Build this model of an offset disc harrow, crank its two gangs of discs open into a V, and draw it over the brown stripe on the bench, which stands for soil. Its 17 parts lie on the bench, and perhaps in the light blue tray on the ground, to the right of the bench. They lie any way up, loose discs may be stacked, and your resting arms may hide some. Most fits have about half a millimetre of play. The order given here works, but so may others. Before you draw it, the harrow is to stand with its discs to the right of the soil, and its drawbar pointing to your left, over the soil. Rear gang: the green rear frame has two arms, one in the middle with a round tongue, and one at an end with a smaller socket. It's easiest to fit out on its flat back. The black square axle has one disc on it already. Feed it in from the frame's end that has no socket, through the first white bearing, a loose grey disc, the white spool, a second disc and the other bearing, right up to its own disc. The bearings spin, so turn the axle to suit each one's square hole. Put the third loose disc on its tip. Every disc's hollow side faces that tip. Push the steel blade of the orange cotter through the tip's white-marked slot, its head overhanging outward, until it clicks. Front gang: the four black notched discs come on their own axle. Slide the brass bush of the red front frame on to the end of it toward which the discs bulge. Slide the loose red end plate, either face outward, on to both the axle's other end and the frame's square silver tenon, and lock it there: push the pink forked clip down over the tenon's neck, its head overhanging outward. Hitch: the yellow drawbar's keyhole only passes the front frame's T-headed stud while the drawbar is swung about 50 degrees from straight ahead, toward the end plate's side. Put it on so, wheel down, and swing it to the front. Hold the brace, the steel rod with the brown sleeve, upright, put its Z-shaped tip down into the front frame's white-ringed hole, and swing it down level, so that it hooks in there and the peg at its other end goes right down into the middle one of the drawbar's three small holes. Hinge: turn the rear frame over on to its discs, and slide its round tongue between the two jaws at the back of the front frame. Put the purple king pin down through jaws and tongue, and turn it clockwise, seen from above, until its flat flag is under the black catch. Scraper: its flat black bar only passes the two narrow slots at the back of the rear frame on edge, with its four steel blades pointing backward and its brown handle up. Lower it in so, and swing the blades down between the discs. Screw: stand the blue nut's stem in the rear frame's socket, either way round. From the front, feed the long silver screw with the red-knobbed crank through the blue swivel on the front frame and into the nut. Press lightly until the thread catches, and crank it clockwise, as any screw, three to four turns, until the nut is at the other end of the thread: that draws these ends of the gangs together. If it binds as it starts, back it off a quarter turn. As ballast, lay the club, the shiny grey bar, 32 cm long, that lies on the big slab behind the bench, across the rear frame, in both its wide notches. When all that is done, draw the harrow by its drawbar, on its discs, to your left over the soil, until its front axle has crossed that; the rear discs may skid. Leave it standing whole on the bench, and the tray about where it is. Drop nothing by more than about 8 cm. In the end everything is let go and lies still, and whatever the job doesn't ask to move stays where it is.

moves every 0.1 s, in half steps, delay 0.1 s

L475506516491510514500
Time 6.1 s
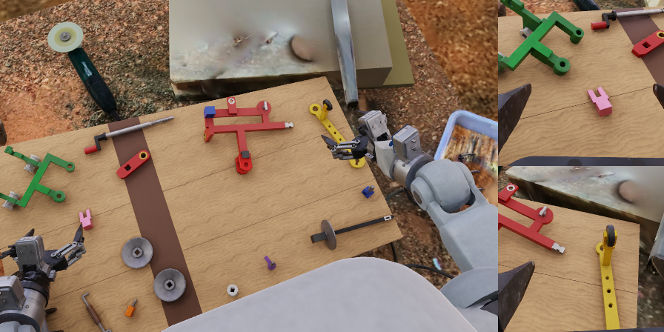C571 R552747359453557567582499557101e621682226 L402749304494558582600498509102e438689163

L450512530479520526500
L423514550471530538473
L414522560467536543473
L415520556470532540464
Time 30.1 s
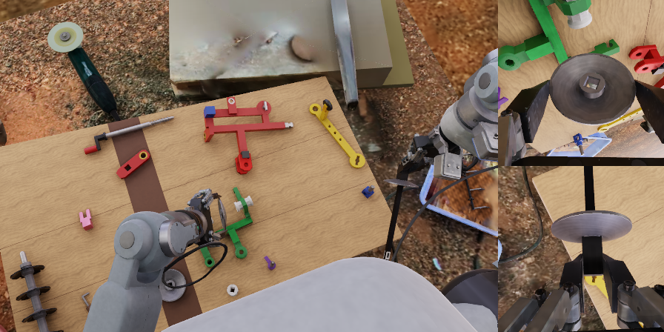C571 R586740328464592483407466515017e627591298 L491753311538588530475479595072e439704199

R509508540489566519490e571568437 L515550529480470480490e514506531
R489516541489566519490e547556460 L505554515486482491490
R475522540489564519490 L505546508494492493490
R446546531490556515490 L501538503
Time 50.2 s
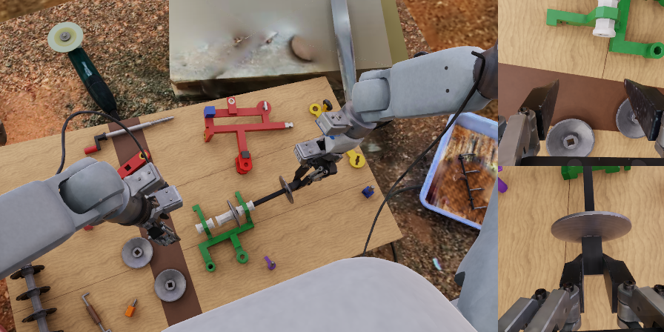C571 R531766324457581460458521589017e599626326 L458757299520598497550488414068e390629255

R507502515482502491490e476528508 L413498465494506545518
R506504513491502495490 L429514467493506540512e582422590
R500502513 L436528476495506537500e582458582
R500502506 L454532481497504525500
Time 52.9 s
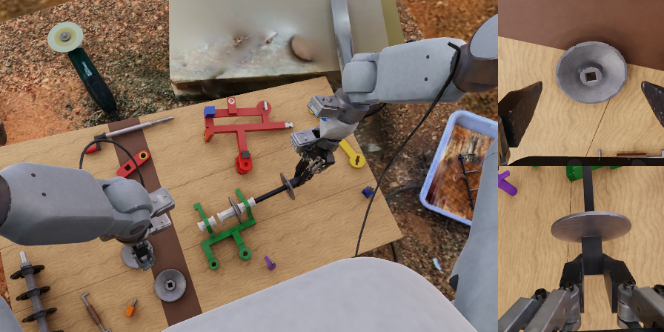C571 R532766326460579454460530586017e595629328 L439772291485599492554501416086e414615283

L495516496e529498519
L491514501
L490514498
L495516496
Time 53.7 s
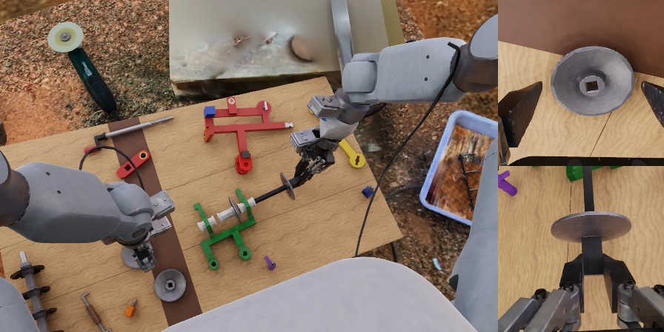C571 R532766326460579454460530586017e595629328 L439777291485599492555502416086e418617286

L497502497500500500460
L498502495498500499460
L498502495498500499460
L498502495500500500460
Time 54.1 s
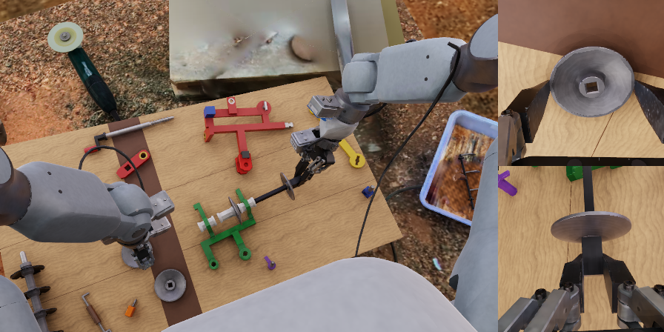C571 R532766326460579454460530586017e595629328 L439777291485599492555502416072e419617286

L498502495500500500460
L498502495
L498502495
L498502495
L498502495
L498502495
L498502495
L498502495
L498502495
L498502495
L498502495
L498502495
L498502495
L498502495
L498482495
L500460496
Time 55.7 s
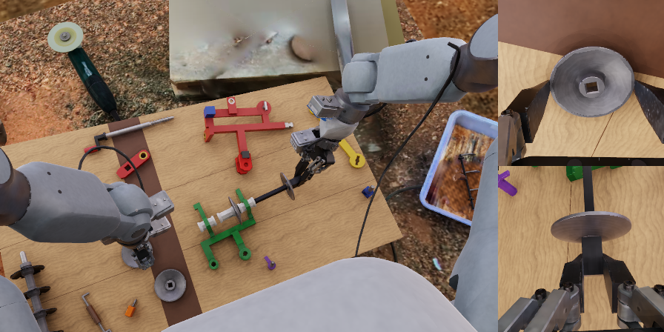C571 R532766326460579454460530586017e595629328 L439777291485599492555502416072e418616285

L515438506505500487490
L533426510512502473490
L551432517521502455490
L566446516525500443490
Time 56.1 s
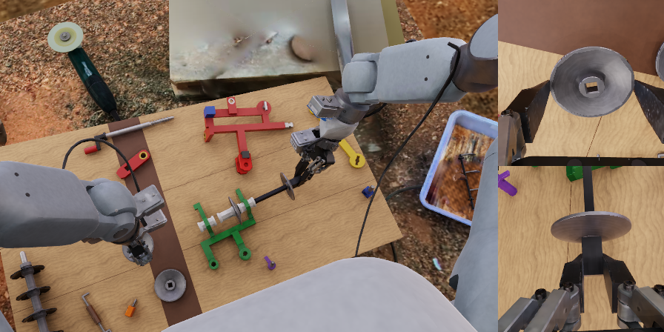C571 R532766326460579454460530586017e595629328 L444765294500600500554500416072e411607279

L566460516527498440490
L570468520527500440490e415536408
L568474519527500440490e423562414
L567476525528500438490
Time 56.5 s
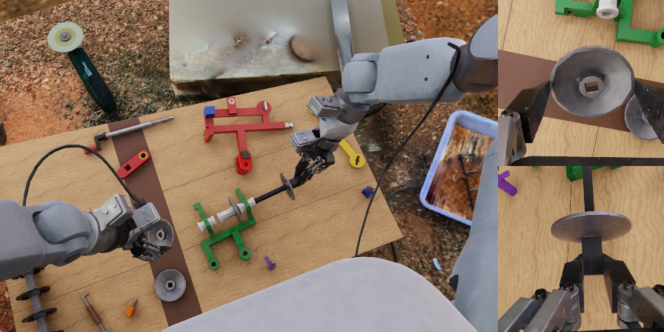C571 R532766326460579454460530586017e595629328 L461755299548585521551493414072e393610261

L567476527528500438490
L562480528527500440490
L559482526525500443490e488620459
L552486526524498447490e496630458
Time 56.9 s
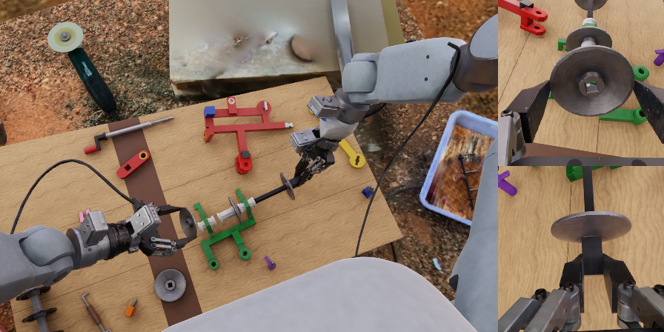C571 R532766326460579454460530586017e595629328 L476748304580550534545488411072e388629252

L542498524521496455490
L535514520518498464490
L527520514514500475490e520614448
L515518516509498482490e518600436
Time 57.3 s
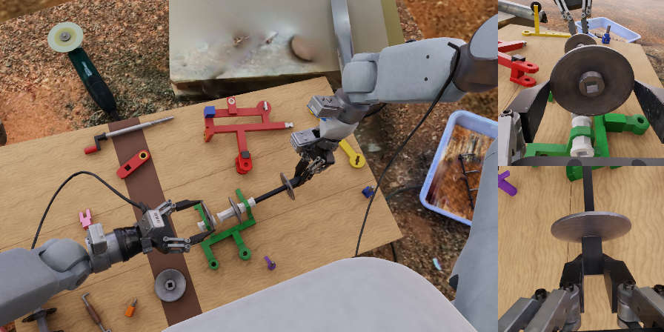C571 R532766326460579454460530586017e595629328 L485748307590521538541488410072e389651245

L501510515504496491490
L496504511
L497500503
hold
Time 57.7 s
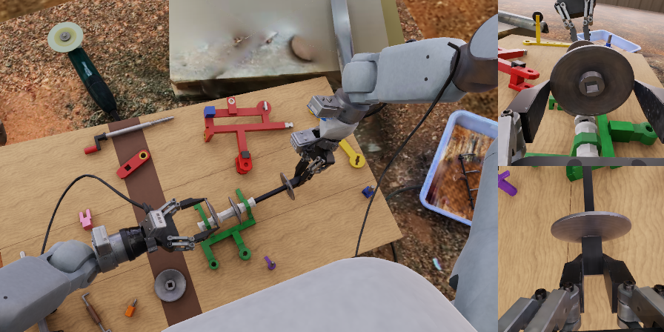C571 R532766326460579454460530586017e595629328 L486749309590517540542487410072e391660239

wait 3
L506508500502498501490
L513514499506498502490
L514520497
L506520500e512536473
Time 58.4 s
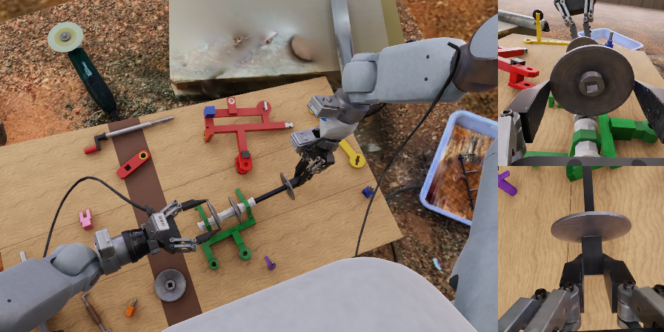C571 R532766326460579454460530586017e595629328 L487752308590517541543490410072e392663238

L502522501e511536470
L497522503
L497522503
L499518502e514530480
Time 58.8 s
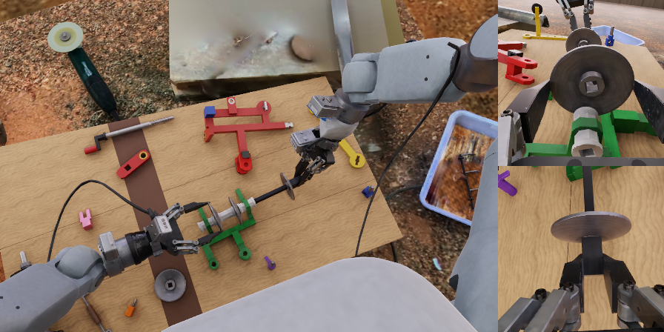C571 R532766326460579454460530586017e595629328 L487756308590517541543490410072e394668234

L499514502e511530470
L495510502
L497506503
L501504503
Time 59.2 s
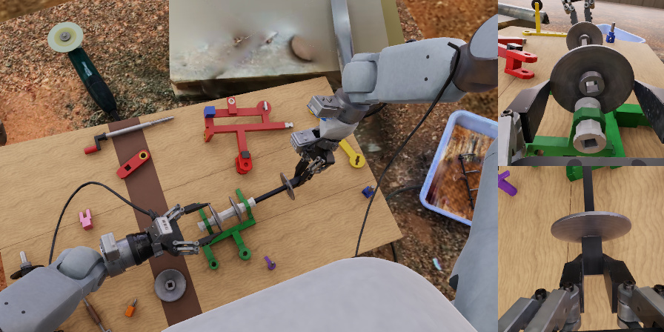C571 R532766326460579454460530586017e595629328 L487758308590517541543490410072e396673230

L502504501e509520476
L502504501e511524470
L497508503
L499514504
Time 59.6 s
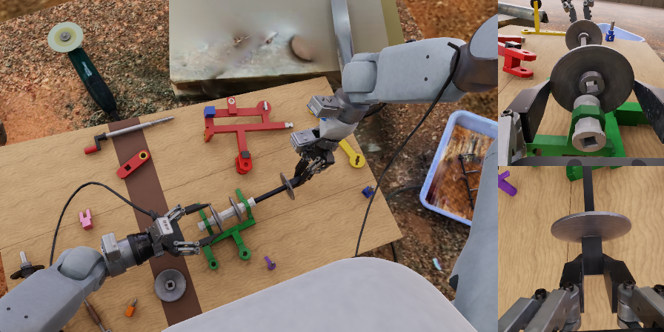C571 R532766326460579454460530586017e594629328 L487759308590517541543490410072e397675228

L502516501
L502516501e517524483
L503512499e515526476
L503514499
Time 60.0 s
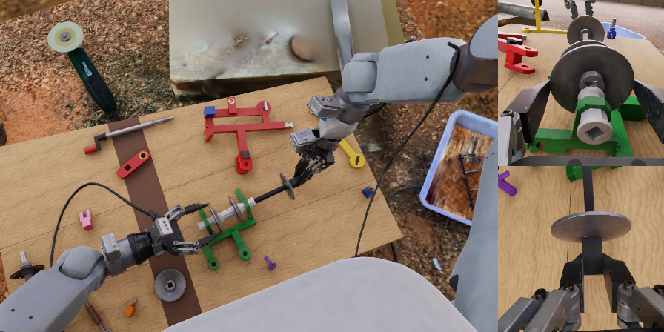C571 R532766326460579454460530586017e594629328 L486761308590516541543491410072e400678226

L503520499
L503520499
L503520497e513516488
L502518494e511514487
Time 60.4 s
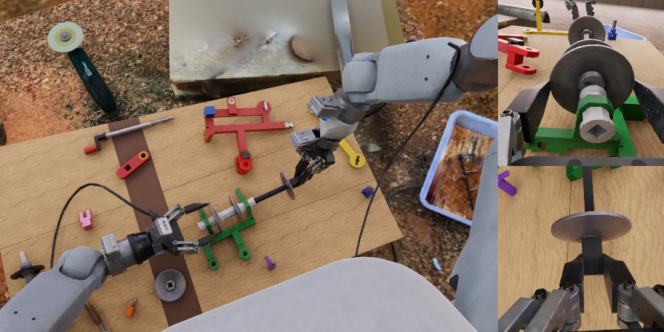C571 R532766326460579454460530587017e595629328 L487764308590517541542490410072e401680225

hold
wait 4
R503502503 L499500502
R506502507498498499490
R503500503
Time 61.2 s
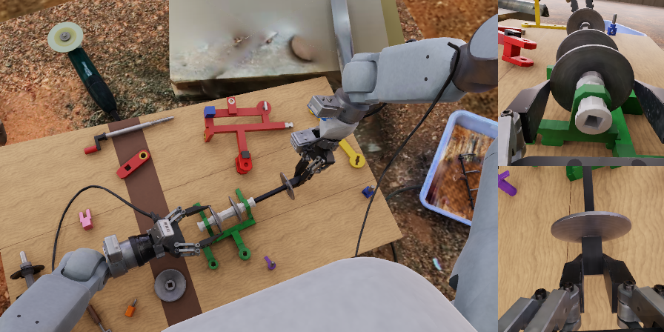C571 R532766326460579453459531586017e594630328 L487764308590516541543490410072e402681223

R497500501
R493500497 Le509514482
R489500496 Le512516479
R487500495
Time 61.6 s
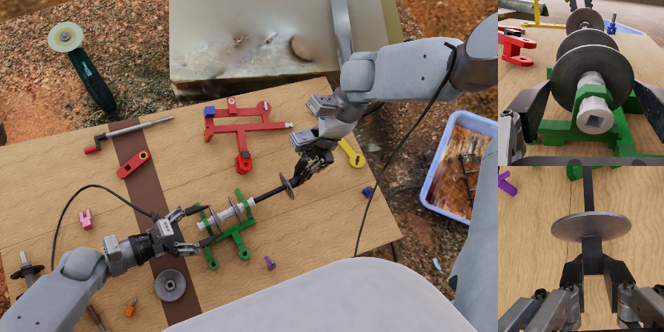C571 R531766326461579453459531586017e593630328 L486764308590517541543490410072e403682222

R489500496
R493500497
hold
hold
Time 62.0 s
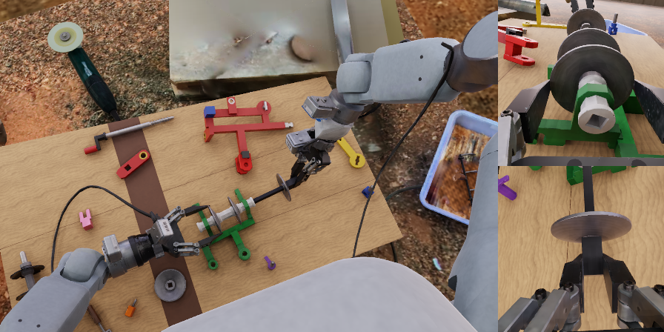C571 R530766326461579453459531586017e593630328 L486764308590517541543490410072e403683221

hold
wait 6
L502500501498500499514
L500500500498500499507
L500500500500500500506
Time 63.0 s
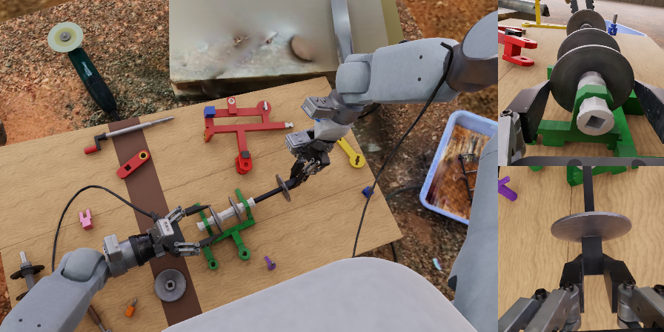C571 R529766325461579453459531586017e593630329 L487764308590516541543489410079e404683221

L496502500
L493504502
L493504502
R501500503514498507490 L493504502
R500500504527498512490 L493504502
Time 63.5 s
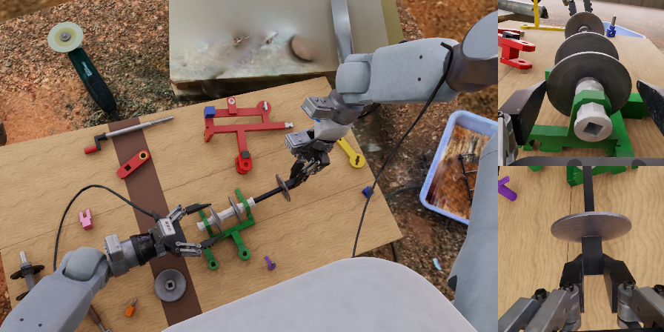C571 R529767326459580456457526587017e595629328 L488763308590516541542489410079e404683221

R503498497529500513490 L494504500
R502498494529500513490 L494506500
R502498494529500513490 L494506498e508510484
R502500494529500515490 L494504498e510512480
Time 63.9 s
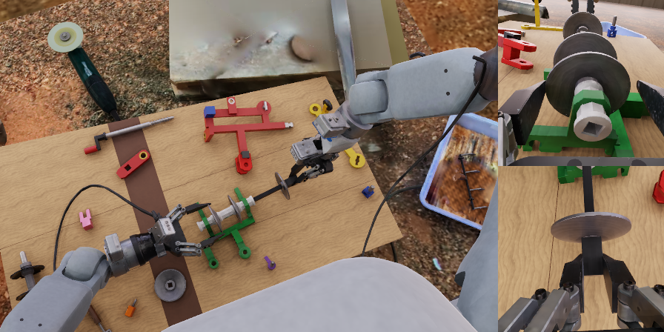C571 R529767327452583472456504590017e603625324 L487763308590516541542490410079e404684221

R503500493529500515490e556504465 L494504500
R503500493529502515490e556508465 L496504500
R502500490529502515490 L496504499
R501500492529500515490 L494504498
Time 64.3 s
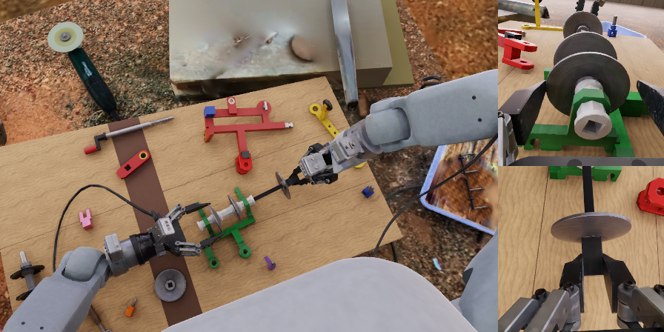C571 R529767328443582492457479588017e612625319 L487763309590516541543490410079e405685219

R502502490516500508490 L495506496499500502460e507508488
R502502490 L495506496499500502460e507508488
R500500496 L499504497498500499460
R501500496 L499504497498500499460
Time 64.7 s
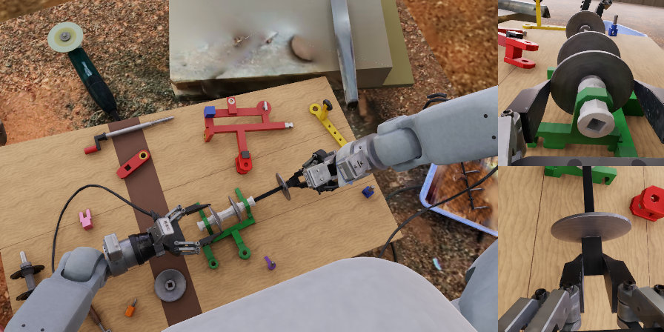C571 R528767328439579500458468585017e616626316 L487763309590516541543490410071e406686217

L499504497497500501460
L499504497
L500504496
L499504497
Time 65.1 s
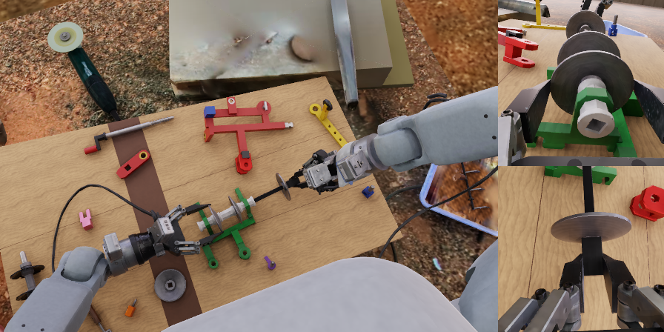C571 R529767328439579500458468585017e616626316 L487763309590517541543489410071e406686217

L499504497
L499504497
L499504497
L499504497
L499504497
L499504497
L499504497
L499502497
L499502497
L499502497
R496500499 L499502497
R493500497 L499502497
R489500496504500501490 L499502497
R485500494509500505490 L499502497
R480498490503500503490
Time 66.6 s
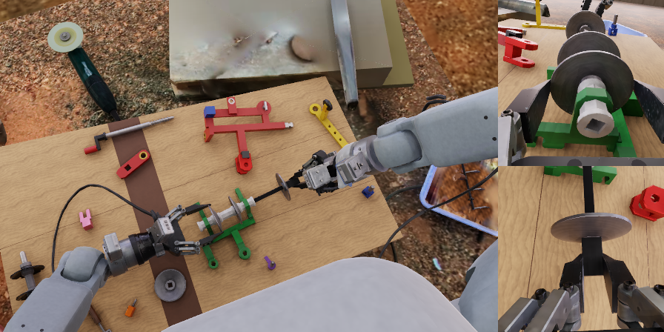C571 R528768328439579503459465584017e616626316 L487763309590517541543490410071e406686217

R477496487496500500490 L501504498
R473496486492498499490 L501504498
R470494484491496501490 L501506498
R469492486495496502490 L501506496
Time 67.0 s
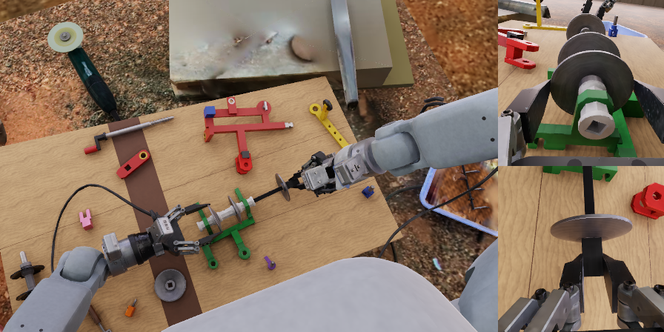C571 R528768328441581501459469586017e615627316 L486763309590516541543490410071e406686217

R471492487 L501506496
R473492486499496504490 L501508498
R473490486498496506490 L503508499
R473490486498496506490 L503508497
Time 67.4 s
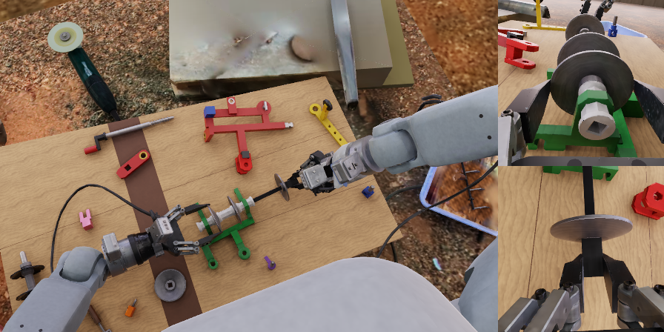C571 R528768328441581501459469586017e615627317 L486763309590516541543490410071e406686217

R473492486498496506490 L503508497
R475492486498498506490 L503506499
R476492485498498506490 L503506499
R476490485498496506490 L503508497
R476490485498496506490 L503508497
R475490486 L503508499
R476490485 L503508499
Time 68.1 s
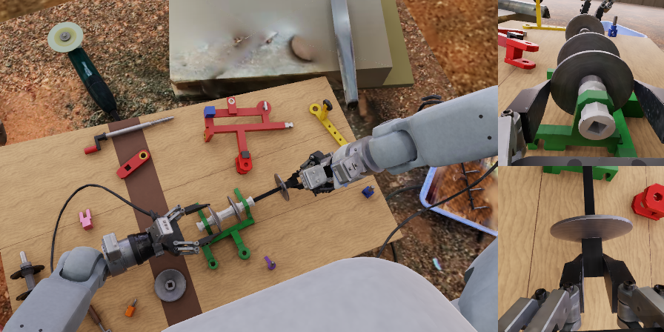C571 R528768328441581501459469586017e615627317 L486763309590517541543490410071e406686217

R476490485 L503508499
R481492489497498503490 L503506499
R486492493497498501490 L503506499
R489492496 L503508497
R494494498500498500490 L503506497
R499496502 L503506497
R503496503501498498490 L503504499
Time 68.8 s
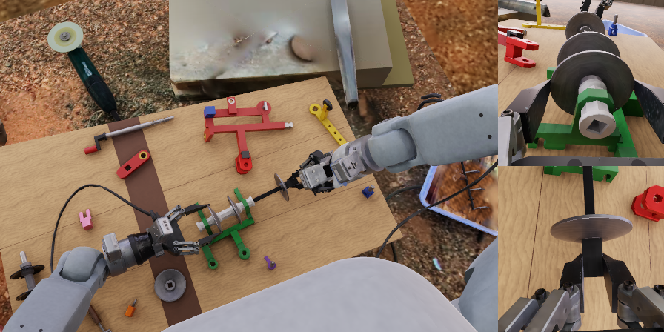C571 R527768328442581500458469585017e615626317 L486763309590517541543490410071e406686217

R503498503 L503504499
hold
hold
hold
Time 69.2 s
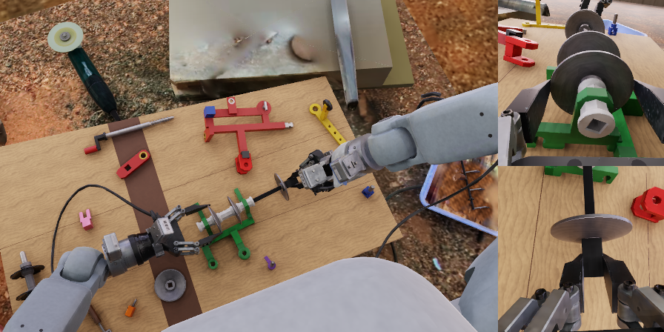C571 R527767328442581500457469585017e615626317 L486763308590517541543489410071e406686217

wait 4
L501502498500500500514
L501502498500500500508
L501502498500500500506
L500496504
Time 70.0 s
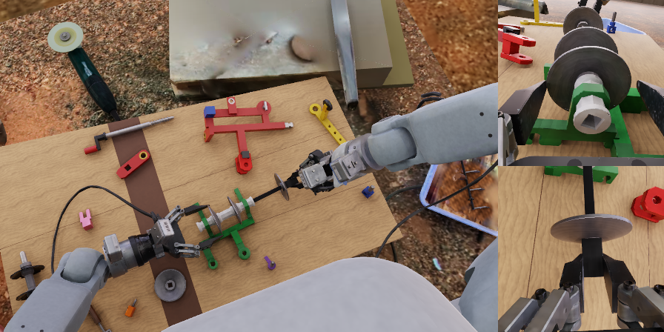C571 R527767328442581500457469585017e615626317 L487764308590518540542489410079e406686217

L500496506
L500496506
R500500500489500496490 L500496506
R500500500478500492490 L498496506
R497498503476498491490 L498496506
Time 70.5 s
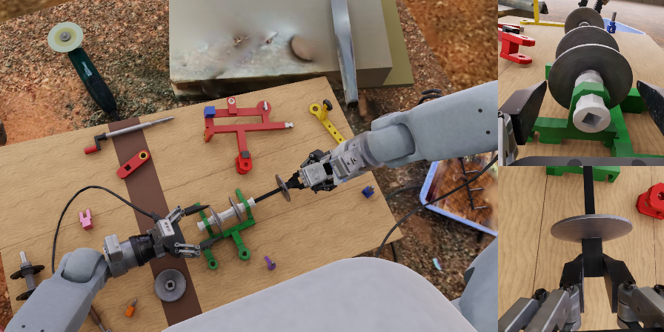C571 R528768327444583495457476587017e614625318 L487764308590518540542489410079e406686217

R494498504476498491490 L499496504
R493496506487500495490 L499494504503500499460e508508490
R491496507 L499494504503500499460e508508490
R492496504 L498496506501498498460
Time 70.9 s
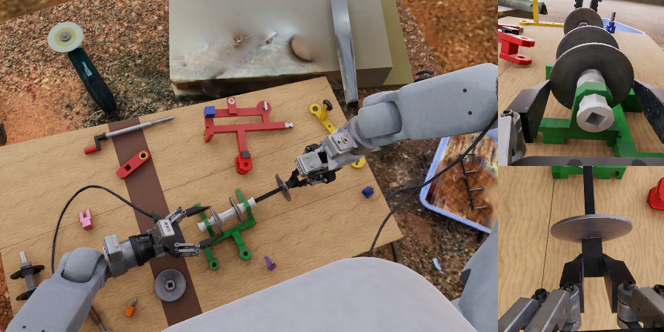C571 R529768327449584483455490589017e609625321 L487764308590517540542489410072e407687217

R493496502 L499496504500498500460
R493496502 L499496504500498500460
R493496502 L499496504
R493496502 L499496504
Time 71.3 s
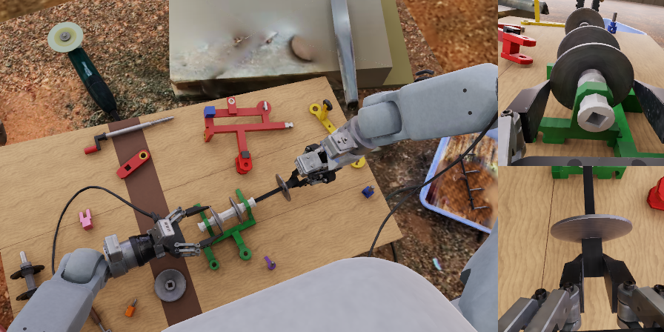C571 R529768327449584484455490589017e609625321 L487764308590517541543489410072e407687216

R493496502 L499496504
R494496504 L499496504
R494496504 L499496504
R495498502 L499496502
R495498502
R496498500
R496498500
R496498500
R496498500
R497498501
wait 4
R496498500
R496498500500498500490
R492498499507498503490
R489500496515498506490
R489500489506500502490
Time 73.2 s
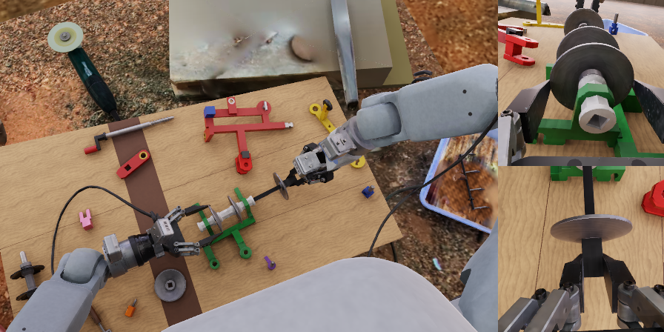C571 R527767328448584487455485588017e609625321 L486764308589517541543489411072e407687216

R487500484494500498490
R481498487491498496490
R479498488490498498490 L504498501
R491500495
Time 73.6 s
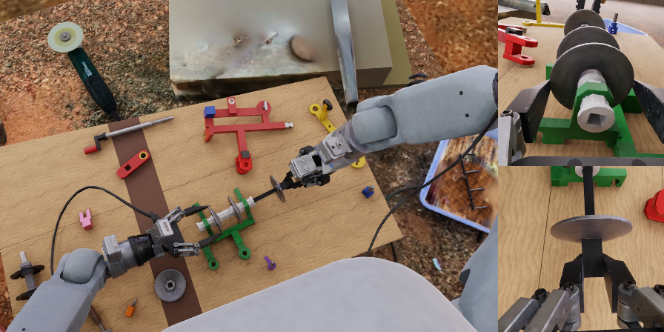C571 R524767326448584484455489588017e608625322 L486764308590517541543489410072e407687216

hold
hold
hold
R486500491
R471500485
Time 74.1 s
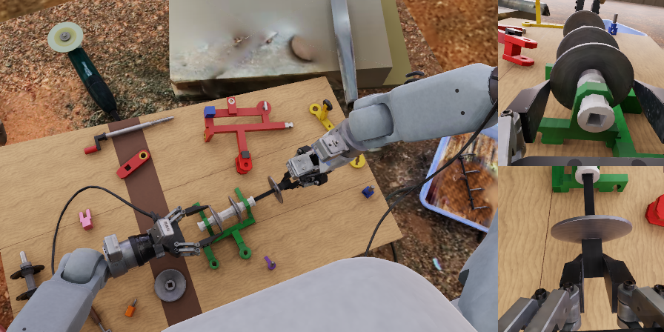C571 R524767325449584484455490589017e606626323 L486764308590517541543489410072e407687216

R461500479
R461500479
R463498480 Le511510493
R463498480 Le514512490
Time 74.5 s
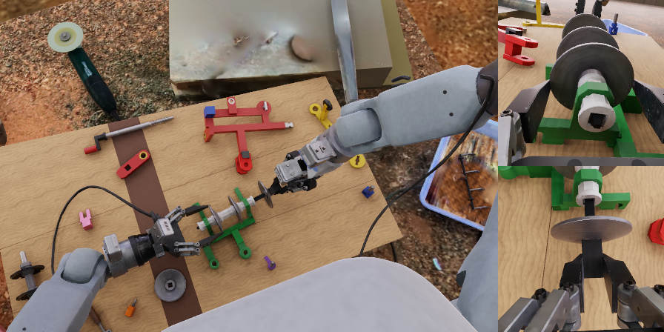C571 R516767322449584484455490589017e603627324 L486764308590517541543490410072e407687215

R470498482
R477500487e498512499
R490500492e505510498
R497500497
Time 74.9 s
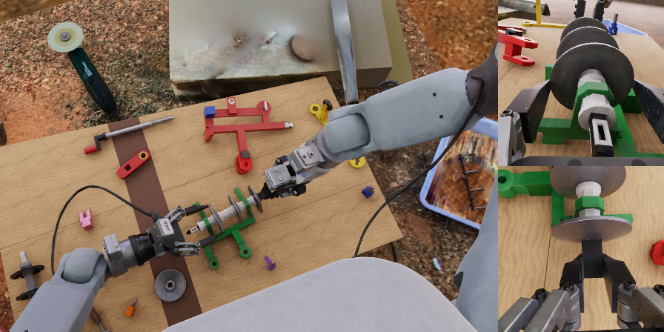C571 R512767320449584484455490588017e601628325 L487764308590517541543489410072e408688214

L500500500500500500514
L500500500500500500510
L500502500500500500509
hold
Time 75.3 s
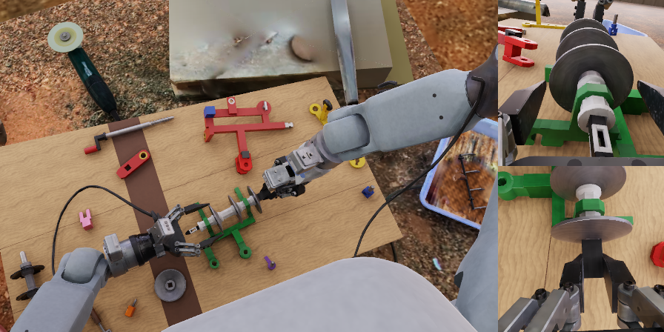C571 R512767320449584484455490588017e602629325 L487764308590517541543489410080e408688214

L496502499
L496502499
L496504499
L479500492
L463498486
L446494478
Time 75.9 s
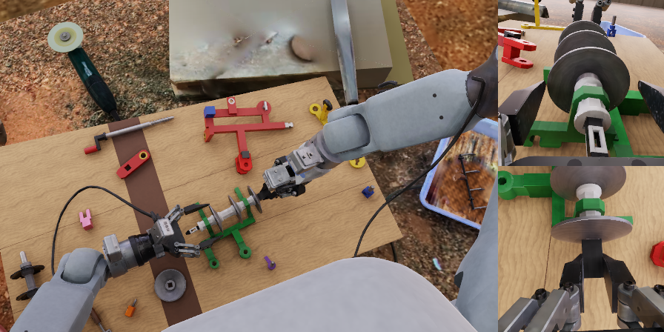C571 R512767320449584484455489588017e602629325 L484763307590516541543489410081e407687212

L448490474499500504500e485488465
L445486452498502512500e471470440
L444480438499500519500
L432488413499500525500
